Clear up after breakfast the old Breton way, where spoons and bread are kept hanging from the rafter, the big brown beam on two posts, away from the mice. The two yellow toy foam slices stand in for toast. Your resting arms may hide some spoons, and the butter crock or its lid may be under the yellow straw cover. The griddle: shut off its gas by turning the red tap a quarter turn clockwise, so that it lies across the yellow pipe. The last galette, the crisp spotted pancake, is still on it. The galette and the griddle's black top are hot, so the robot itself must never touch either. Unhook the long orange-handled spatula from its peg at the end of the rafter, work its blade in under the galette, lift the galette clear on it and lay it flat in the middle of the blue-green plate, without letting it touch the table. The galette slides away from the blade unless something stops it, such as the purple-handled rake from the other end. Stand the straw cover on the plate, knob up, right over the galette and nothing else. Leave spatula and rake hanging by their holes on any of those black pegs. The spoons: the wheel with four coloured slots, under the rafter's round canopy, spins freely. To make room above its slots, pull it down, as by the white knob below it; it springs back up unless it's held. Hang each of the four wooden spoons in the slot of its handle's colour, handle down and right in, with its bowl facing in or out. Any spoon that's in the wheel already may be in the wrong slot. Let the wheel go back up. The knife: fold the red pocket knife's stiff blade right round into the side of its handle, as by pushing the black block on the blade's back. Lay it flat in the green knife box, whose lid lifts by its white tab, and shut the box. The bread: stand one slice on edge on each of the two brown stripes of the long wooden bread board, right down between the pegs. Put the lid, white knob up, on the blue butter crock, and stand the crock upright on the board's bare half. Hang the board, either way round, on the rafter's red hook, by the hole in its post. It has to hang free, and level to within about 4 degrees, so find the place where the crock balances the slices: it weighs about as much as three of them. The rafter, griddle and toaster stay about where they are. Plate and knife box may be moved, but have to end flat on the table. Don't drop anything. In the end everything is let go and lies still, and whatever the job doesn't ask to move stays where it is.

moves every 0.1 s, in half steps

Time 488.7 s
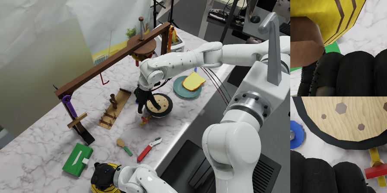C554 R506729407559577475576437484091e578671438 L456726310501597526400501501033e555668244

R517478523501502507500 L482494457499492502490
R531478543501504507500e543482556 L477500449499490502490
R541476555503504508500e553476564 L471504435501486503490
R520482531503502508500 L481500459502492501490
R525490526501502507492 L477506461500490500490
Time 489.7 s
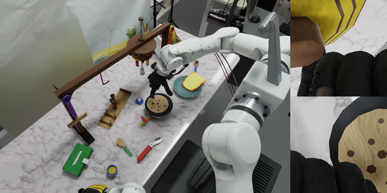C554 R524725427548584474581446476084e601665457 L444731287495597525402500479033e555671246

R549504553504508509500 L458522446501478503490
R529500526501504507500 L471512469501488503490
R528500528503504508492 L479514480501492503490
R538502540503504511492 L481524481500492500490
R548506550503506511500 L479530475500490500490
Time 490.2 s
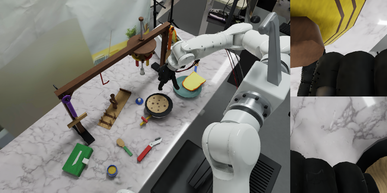C554 R534726439541588475583453470076e617663462 L438737278492597524405500468033e551674248

R530502529501504507500 L483516485501494503490
R530502529501504507500 L492520494
R538502540502504513500 L496526500
R550506551503506511500 L500536500
R531502527501504507500 L499522502
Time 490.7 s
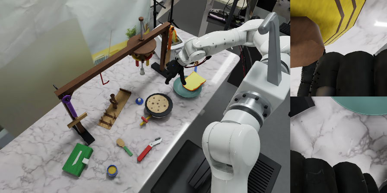C554 R545728449534591474584459465076e634659464 L437744276491597524406499466033e549677250

R529502531503504508493 L499512502
R537502542503504511493 L496508503
R551506554504506509500 L498512504
R531502532503504508500 L499506502
R531502532503504508500
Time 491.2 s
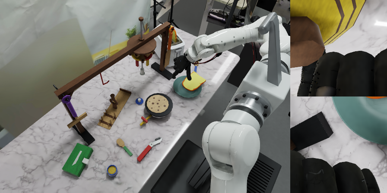C554 R554729459526593475585466461069e647653462 L436746277490596524406499467033e549678251

R538504540503504511500
R551506554504506509500
R532504530502504505500
R531506532502504505492 L502502501501498498505
R540508541504506509492 L502500501
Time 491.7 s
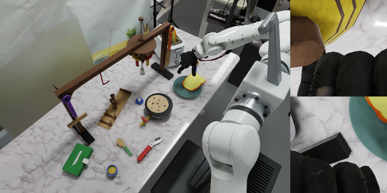C554 R564730469518595477586473457062e658646460 L436746277490596524406499466033e549678251

R554512556504508509500
R533510533502504505500
R533512535503504506500 L502498501500500500519
R538516540503506511500 L502496501500500500519
R554522556505510507500 L500496500500500500507
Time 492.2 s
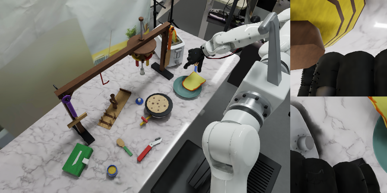C554 R574734480510597478585480451060e665639456 L437746277491597524406500466044e549678251

R533514533503504504500 L498496499
R531520532503504506493 L498496499
R534530538503506511493 L497496501
R548538546505508507500 L497496501
R530524529504506505500 L497496501
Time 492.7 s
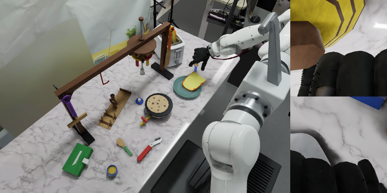C554 R583740488503598481584487447053e667637455 L437746277491597524406500466044e549678250

R522522523503504504500 L497496501
R517524520502504505500 L497496501
R518528521502504505500 L497496501
R514522516 L497496501
R513518514503502504500
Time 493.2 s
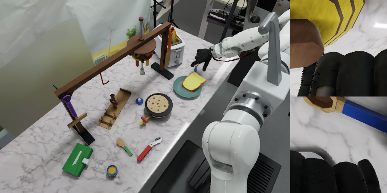C554 R587745493498598482583491444053e667639455 L436746277491597524406500466044e549678250

R510514512
R507512508501502503500
R506510510
R507510508501502503500
R507510508
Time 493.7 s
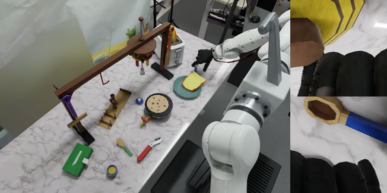C554 R589748495496598482582493443053e666640455 L436746277491597524406500466045e549677250

R504506505
R501502503
hold
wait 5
R497498523503488504500 L502470501499502502500
R495496545502474505500 L501440503498504504500
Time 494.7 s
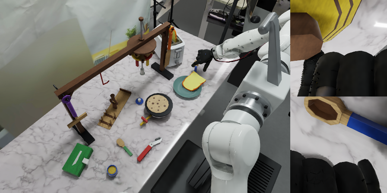C554 R589749497496598482586494449053e665641456 L437742277490597524406499466045e550676250

R501496541503482504500 L499452502
R497492548504484502500 L500478509492512507500
R493494548501472503500 L502492514486522510500
R493490566503470506500 L501496519482528513506
R500492570503472506500 L503504520479528514506
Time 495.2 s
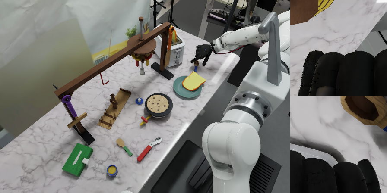C554 R588749508496598482596498471053e661646458 L436736280484597516402487483048e550672247

R500510552503480504495 L505506521479528514506
R501524541504490502495 L505506521481530515500
R501538519 L505506521481530515500
R504544509 L504508518479528514500
R506540501500500500492 L504508518481528515505
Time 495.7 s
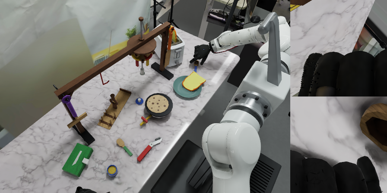C554 R587756514496598483598501479046e654655460 L436736286472596505405472512053e549669245

R504530500501500498492 L505508516481528515505
R505516503501500498480 L503508515479528514506
R502510501500500500484 L502506517479528514500
R504504502500500500472 L502506517481528515500
R504504500499500497476 L503508515481528515500
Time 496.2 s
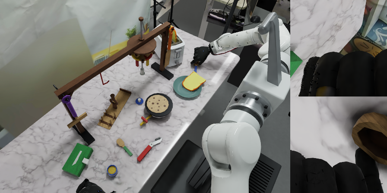C554 R587759514495598483598501479029e652657460 L436736291458591497417463541059e545665244

R504504500499500497476 L503508515481528515505
R504504500501500498476 L502506517479528514505
R504504500 L502506517479526514505
R504504500 L502504517480528517500
R503504499 L501506519481528515505
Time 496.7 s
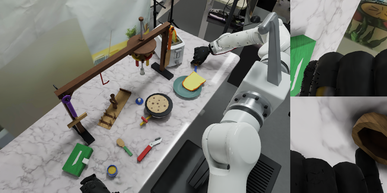C554 R587759514495598483598501479029e652657460 L436736296445583494436462567066e540663244

R504504497 L500504518481528515500
R505504498 L500502518480528517500
R504504500 L499504515480528517500
R503504499 L500504518481528515505
R504504497 L500504518481528515505
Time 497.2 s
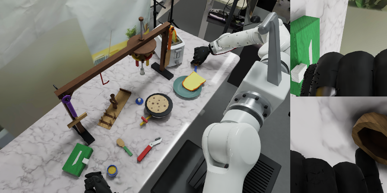C554 R587759514495599483598501479029e652657460 L436737301432573497461468586071e534661245

R505504498 L499502520480528517505
R505504498 L498502517480528517500
R504504497 L500502518481528515505
R504504497 L500504518481528515500
R505504498 L499502520480528517500
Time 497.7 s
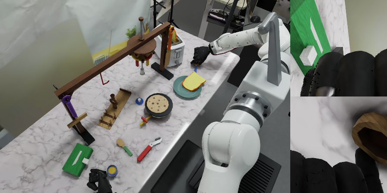C554 R587759514495599483598501479029e652657460 L436737307422562504489481598077e528659247

R505504498 L497502519480528517500
R504504497 L499500520483528516505
R504504497 L498500517483528516505
R505504498 L497502519480528517505
R505504498 L497500519480528517500
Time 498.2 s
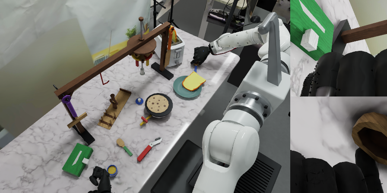C554 R587759514495599484598501479028e652657460 L436737312416552515517498599083e523659250

R504504497 L498500512489516508500
R504504497 L497500510491514509500
R505504498 L501502512487518511500
R505504498 L499500511488518510500
R504504497 L499500511488518510506
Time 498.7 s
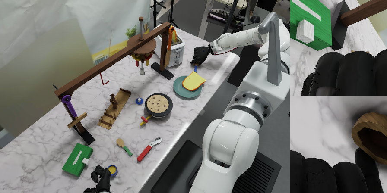C554 R587759514495599484598501479028e652657460 L436737315415546524532510594085e520660252

R504504497 L498500512487518511506
R505504498 L498500512488518510500
R504504500 L498500508493510505500
R505504498
R505504498
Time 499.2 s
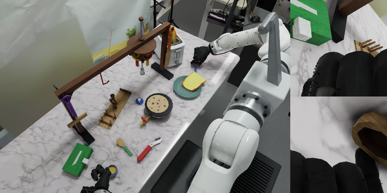C554 R587759514495599484598501479028e652657460 L435737317414543529539518590089e519660253

R505504498
R504504497
R504504497
R504504497
R505504498
R505504498
R504504497
R504474497 L494502508495486504500
R505444498 L487506516490474511500
R496450500 L498504517494484508500
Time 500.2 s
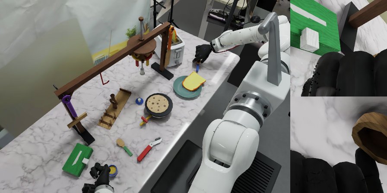C554 R589754514497599484598499478028e656652459 L433738319410540517528524593089e519658252

R495452484 L501504516495486506500
R511446470 L490504515491476509500
R512450477 L495502518493482505500
R510460464 L496506516496488503500
R516458452 L490514511495488504500
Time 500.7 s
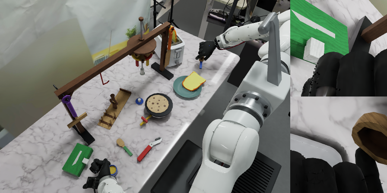C554 R593743508497599484598500478028e664642456 L431739321407536500512531594089e520660252

R527458449 L488516514497488505500
R506466436497500501490 L484520514499494502500
R490470429497502501490 L477524513
R483478442 L479520505
R474484446497502501490 L479508505
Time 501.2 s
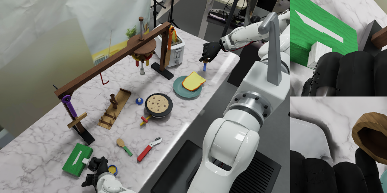C554 R594735495497599484597499476028e671632452 L427744324406535496508533594089e521668256

R464486443500506500490 L476502508
R461486441 L476498508e484502514
R454488445498502504490 L484486505e483484502
R448490448499504502490 L490470502
R443490441499504502490 L490464502
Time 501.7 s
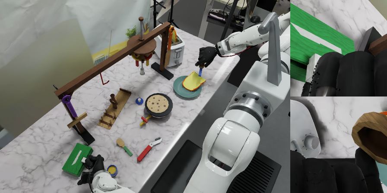C554 R585734482496599484596499472028e672631451 L423740326406535496508532594089e518666257

R442490443499504502490 L489462503
R441490444499504502490 L488464505
R438490445501504503490 L487462504
R458490464 L492476503
R459490463498502504490 L487476504
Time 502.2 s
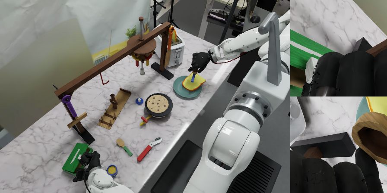C554 R574733471496599484595499467028e669635453 L420733326406535496508532594089e516662256

R451492461499506502490 L481474506
R437490443 L473464508
R459490465 L482474504
R461490466501502503490 L479480505
R452490462502506501490 L473482508
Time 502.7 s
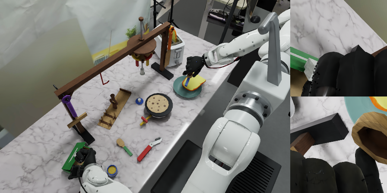C554 R563733461495599484593498463028e664641456 L415727328406535497509533594089e514662257

R437488443499504502490 L465476511
R461490466 L479486505
R461490466501502503490e483540502 L477488506
R452492462501506503490e471556503 L470492509
R442492443498506504490 L462486512
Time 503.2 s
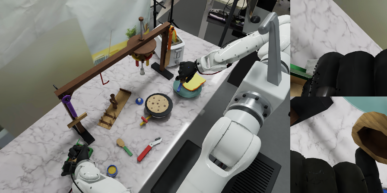C554 R552732450494599484591499459028e656653458 L409724331406535497509533594089e512666262

R465492468 L477490506
R462492464 L476494508
R453492460502504501490 L469500511
R442492447499506502490 L461498514
R466494471 L476498508e481496519
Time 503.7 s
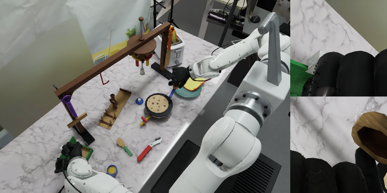C554 R541731439493598484590499456028e645665459 L402723333406535497508532594089e508669268

R466494471499504502490 L476500508e481494519
R454496463 L469504508
R444494448499504502490 L462504512
R466496473 L476502508
R466496471502504501490e456534484 L490500502
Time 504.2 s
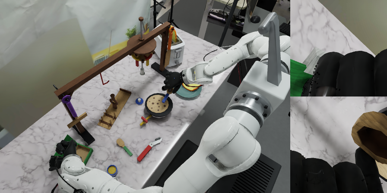C554 R532731430493598484588499453028e632674457 L395723335406534496508532594089e504670275

R454496463503506499490e440544476 Le493486496
R446494447497506501490 Le493484496
R466496475
R466496475502504501490
R453498464
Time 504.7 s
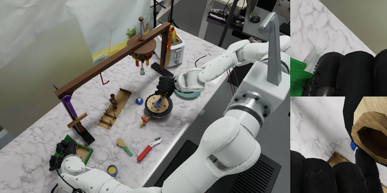C554 R521730420492599485586499449028e619682451 L395724336406535496508532594089e503668274

R444496448500504500490
R467498476
R465500477500504500490
R450504470502506501490
R443502459
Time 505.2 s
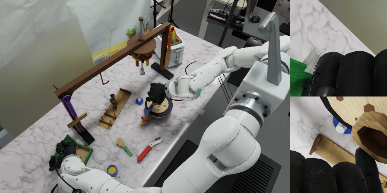C554 R510730410491598485584499446028e604686443 L395724336406535496508532594089e503668274

R442512468500506500490 Le495488497
R439516470500506500490e446516447 Le495488497
R443516475503506499490e453514451
R446526483
R441532487500504500490
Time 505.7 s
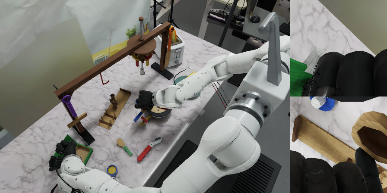C554 R495735401491598485582499443028e591689431 L395724335406535496508532594089e502667274

R442532490
R442536495501504498490
R441540501
R441542505503504499490
R465526507
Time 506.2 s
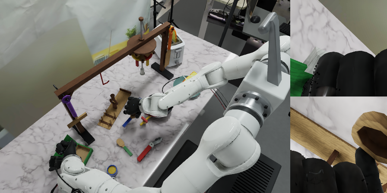C554 R481745399491599486581499442028e581688419 L395724335406535496508532594089e502667274

R472530506
R464536504500502500490
R466538500
R483526507
R495524506
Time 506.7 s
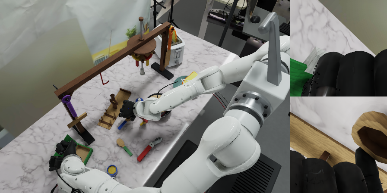C554 R475752399491599486581499441028e577687411 L395724335406535496508532594089e502667274

R495526504
R500526500
R499520502
R499516502
R499510502
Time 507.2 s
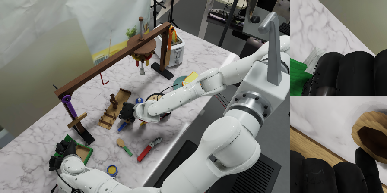C554 R474757399491599486581499441028e576688408 L395724335406535496508532594089e502667274

R499512502
R498512499
R500514500
R500508500
hold
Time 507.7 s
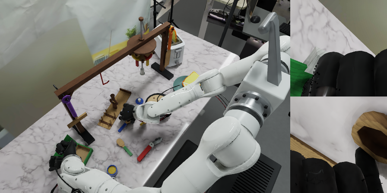C554 R474759399491599486581499441028e576688407 L395724335406535496508532594089e502666274

R500500500498502499519
R499498502498502499519
R499498502500500500516 Le496490498
Le496490498
hold
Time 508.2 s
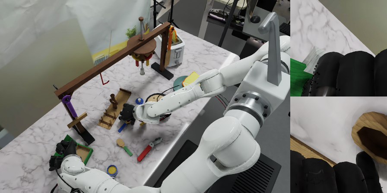C554 R474759399491599486580499440040e576688407 L395724336406535497508532594089e502665273

hold
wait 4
L523474491
L547450484
L537466490
L519496503
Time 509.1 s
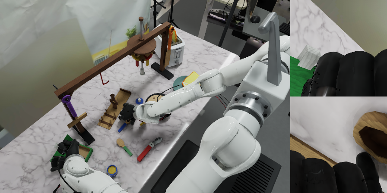C554 R474759399491599486580499440040e576688407 L400717333406534496508532594089e505659265

L505506503
hold
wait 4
L508506506501500498500e503504499
L521518525506498492500e505514503
L542536549514496482500e509528505
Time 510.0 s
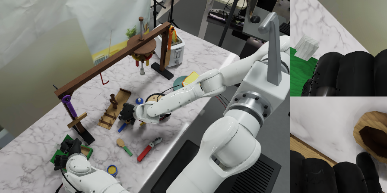C554 R474759399491599486580499440040e576688407 L404720336408538496508529595089e506662266

L567550566521494473500e517542507
L590558574525492466500e528554503
L606562573528490458500e540562501
L618560564529486452500e553566498
L625552545528482447500e567566492
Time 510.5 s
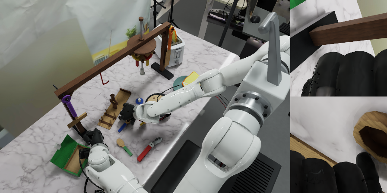C554 R474759399491599486580499440040e576688407 L429735353428570500504504600089e516675266

L629542525527480444500e580562485
L624532499526478446500e592554480
L616522477522478449500e600542478
L608512457519478451500e603530475
L598502443515478458500e604518473
